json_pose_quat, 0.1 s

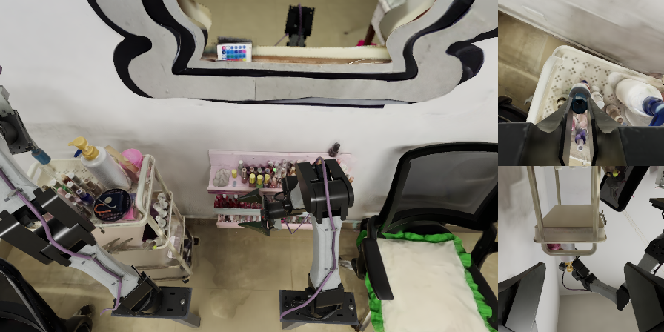R 278 -9 99, -6 93 -35, -100 -6 1, 86. L 330 553 374, 63 29 -72, 41 -91 -1, 16. Camera -97 -41 950, 55 1 -83, 3 -100 0
{"right": {"position": [0.278, -0.009, 0.099], "rotation": [0.387, -0.598, 0.565, 0.417], "gripper": 0.086}, "left": {"position": [0.330, 0.553, 0.374], "rotation": [0.083, -0.906, -0.191, -0.368], "gripper": 0.016}}

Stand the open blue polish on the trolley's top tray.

{"right": {"rotation": [0.388, -0.598, 0.565, 0.417], "gripper": 0.087}, "left": {"position": [0.347, 0.560, 0.357], "rotation": [0.070, -0.910, -0.182, -0.367], "gripper": 0.000}}
